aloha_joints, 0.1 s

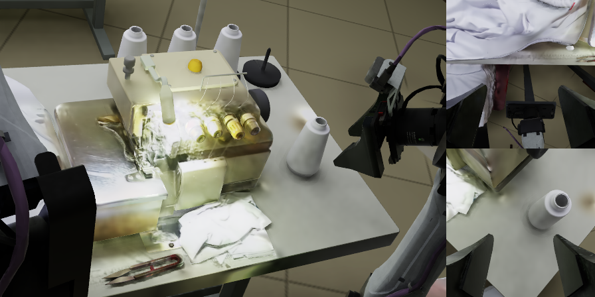R joints -48 96 68 -58 -59 -92, 302 -353 137, 66 55 -51, 69 -72 11, 74. L joints 11 85 110 -87 5 9, 273 254 317, 48 0 -88, 0 -100 1, 87. Camera -223 226 714, 63 -42 -66, -37 -90 22
[0.194, 1.489, 1.927, -1.524, 0.092, 0.164, 1.00, -0.831, 1.674, 1.195, -1.012, -1.031, -1.613, 0.85]

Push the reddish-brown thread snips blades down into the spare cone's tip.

[0.194, 1.489, 1.927, -1.524, 0.092, 0.164, 1.00, -0.748, 1.486, 1.056, -1.040, -0.862, -1.604, 0.78]
